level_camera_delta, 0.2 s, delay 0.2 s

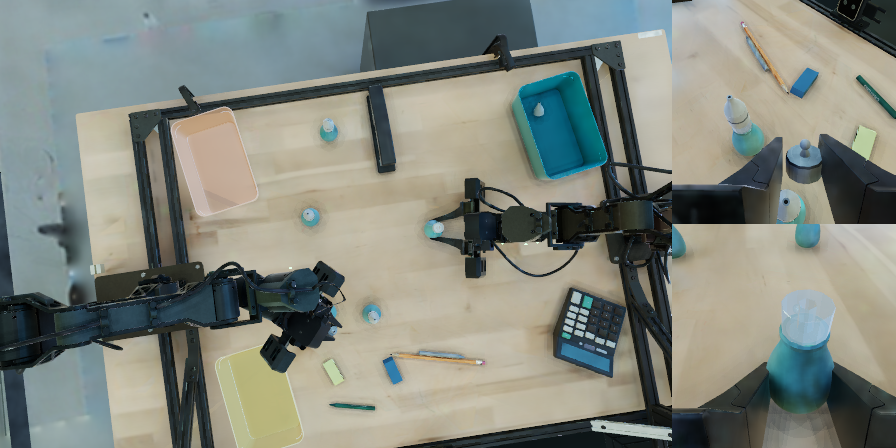R 198 983 51, -88 47 1, 1 -1 100, 28. L -11 881 -130, 65 63 -41, -55 2 -84, 19. Camera 1009, 0 100 6, 100 0 0

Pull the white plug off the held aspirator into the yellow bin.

R500500500500500500487 L449507464509522513486
